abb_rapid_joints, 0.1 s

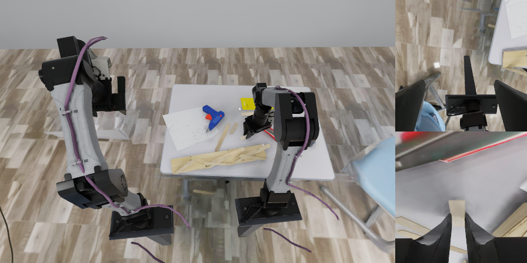R joints -5 111 67 -48 0 68, 316 -221 13, -2 0 -100, -95 -30 2, 16. L joints 11 85 109 -87 5 11, 274 275 317, 45 0 -89, -1 -100 -1, 87. Camera -165 26 863, 52 -3 -85, -9 -100 -3
T_ROB_R: MoveAbsJ [-4.6,110.8,67.5,-47.9,0.1,68.2], vmax, fine, tool0;
T_ROB_R: g_MoveTo 16.0;
T_ROB_L: MoveAbsJ [11.0,85.4,109.4,-87.3,4.8,10.8], vmax, fine, tool0;
T_ROB_L: g_MoveTo 86.8;

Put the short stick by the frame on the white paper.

T_ROB_R: MoveAbsJ [-4.1,108.0,68.2,-48.7,0.2,68.6], vmax, fine, tool0;
T_ROB_R: g_MoveTo 1.5;
